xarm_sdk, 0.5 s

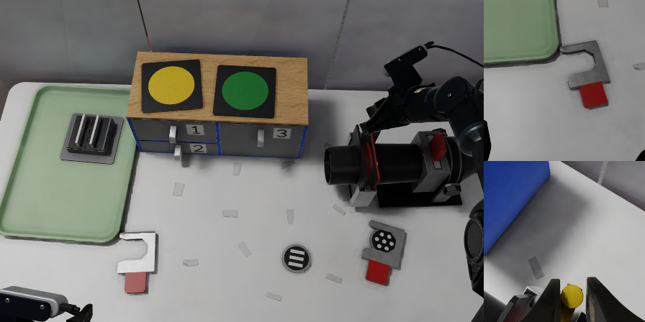R 497 -249 162, 45 34 -82, 58 -82 -3, 15. L 100 274 222, 67 -15 -72, -15 -99 7, 100. Camera -17 -7 956, 44 1 -90, 3 -100 0
right.set_servo_cartesian([496.9, -248.7, 161.9, -178.1, -34.4, 34.2])
right.set_gripper_position(128)
left.set_servo_cartesian([100.0, 273.6, 221.6, 174.9, -43.3, -4.9])
left.set_gripper_position(850)

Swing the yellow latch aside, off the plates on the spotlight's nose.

right.set_servo_cartesian([497.5, -256.9, 163.3, -179.9, -34.7, 34.2])
right.set_gripper_position(123)
